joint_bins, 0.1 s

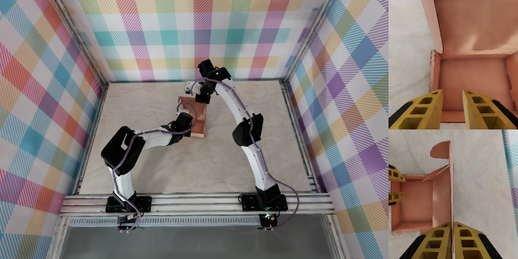R joints 28 143 154 -77 -12 -54, 479 -18 169, 24 37 -89, 97 -15 20, 1. L joints -39 107 59 -2 -21 -22, 387 62 58, 68 -11 -72, -17 -99 -2, 24. Camera -162 0 963, 50 0 -86, -1 -100 -1

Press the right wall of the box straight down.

128 128 128 128 128 128 0 122 133 136 122 124 123 67
